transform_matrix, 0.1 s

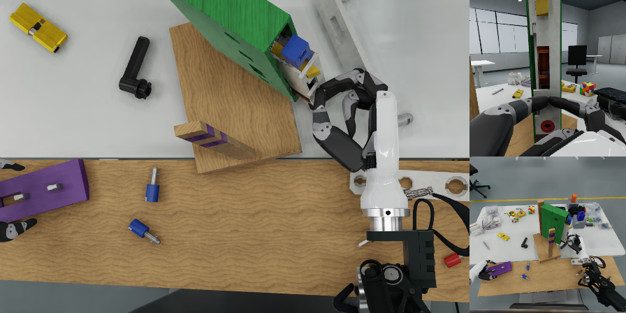R 450 -99 172, 50 85 19, 87 -50 -2, 0, tips -3 126 200, -3 147 204, -13 120 143, -34 125 144, -52 130 146. L 276 345 37, 21 -52 -83, 93 38 0, 77, tips 10 86 207, 12 183 215, 20 119 144, 41 125 145, 59 131 146. Camera 317 -162 859, 6 22 -97, 12 -97 -21
right matrix: -0.073 0.865 0.496 0.450 -0.174 -0.501 0.848 -0.099 0.982 -0.024 0.187 0.172; gripper: 0.000; thumb: -0.003 0.126 0.200; index: -0.003 0.147 0.204; middle: -0.013 0.120 0.143; ring: -0.034 0.125 0.144; little: -0.052 0.130 0.146
left matrix: -0.315 0.926 0.209 0.276 0.764 0.378 -0.523 0.345 -0.563 -0.005 -0.826 0.037; gripper: 0.077; thumb: 0.010 0.086 0.207; index: 0.012 0.183 0.215; middle: 0.020 0.119 0.144; ring: 0.041 0.125 0.145; little: 0.059 0.131 0.146

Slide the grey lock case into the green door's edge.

right matrix: -0.073 0.866 0.494 0.452 -0.173 -0.499 0.849 -0.093 0.982 -0.023 0.186 0.172
left matrix: -0.316 0.926 0.209 0.276 0.763 0.379 -0.524 0.345 -0.564 -0.006 -0.826 0.037; gripper: 0.082
